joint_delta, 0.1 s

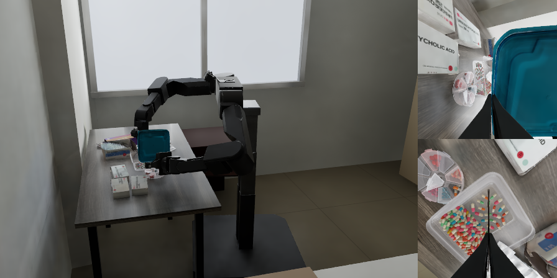R joints -83 17 100 -90 -85 -6 69, 554 12 108, 5 13 -99, 93 -37 0, 1. L joints 0 -69 -31 110 133 -10 -18, 469 246 123, 60 -77 -23, 0 -29 96, 1. Torso joints 100. Base. Camera 298 1878 829, -5 -94 -34, -100 5 0

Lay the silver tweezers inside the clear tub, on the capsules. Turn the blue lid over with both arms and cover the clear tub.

R499500500500500500500499 L465551536514500506521499 B500500500
